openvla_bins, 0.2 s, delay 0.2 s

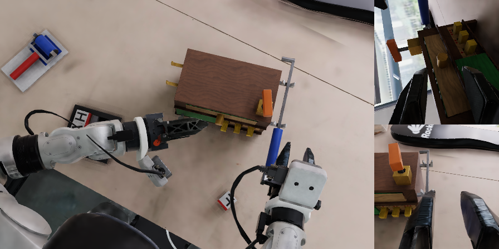R 171 44 675, 27 -79 56, 96 28 -8, 28. L 19 4 745, 95 -14 27, -25 12 96, 34. Camera 832, 0 -19 -98

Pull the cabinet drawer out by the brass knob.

128 128 128 127 128 128 86 128 128 128 128 128 128 107
